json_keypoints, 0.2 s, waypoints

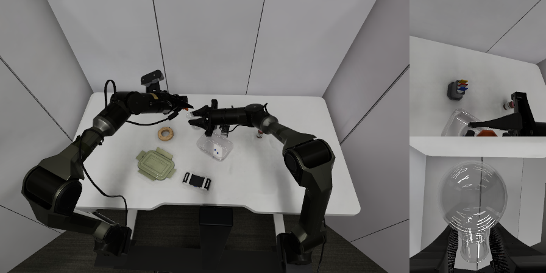R 372 54 228, 15 94 -32, -99 13 -8, 26. L 371 90 307, 58 -51 -64, -18 -84 51, 20. Camera -162 -14 910, 56 3 -83, 5 -100 0
{"right": {"points": [354.0, -58.7, 266.2, 394.7, 50.7, 230.3, 349.2, 56.7, 226.5]}, "left": {"points": [301.4, 151.1, 383.9, 367.1, 73.3, 317.3, 374.1, 106.9, 296.9]}}

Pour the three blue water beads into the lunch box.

{"right": {"points": [354.9, -60.2, 274.2, 385.6, 53.0, 243.9, 352.9, 56.6, 242.2]}, "left": {"points": [301.3, 151.1, 383.8, 368.2, 78.6, 314.1, 373.0, 101.5, 300.2]}}
